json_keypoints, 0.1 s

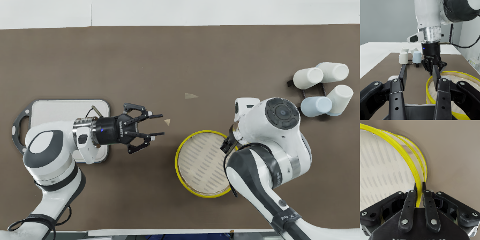R 464 -142 103, -15 13 -98, 69 -69 -20, 12. L 507 75 270, 9 -100 0, -100 -9 -1, 44. Camera 457 11 896, 10 1 -99, -2 -100 -2
{"right": {"points": [481.4, -157.3, 220.8, 452.7, -130.9, 106.2, 474.6, -152.8, 100.0]}, "left": {"points": [496.0, 194.4, 270.3, 474.8, 71.9, 270.1, 538.9, 77.8, 270.5]}}

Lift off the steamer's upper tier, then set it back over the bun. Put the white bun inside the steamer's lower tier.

{"right": {"points": [480.7, -157.5, 218.0, 444.1, -122.5, 105.7, 483.3, -161.4, 94.8]}, "left": {"points": [496.1, 194.4, 270.5, 474.5, 71.9, 270.2, 539.2, 77.8, 270.5]}}
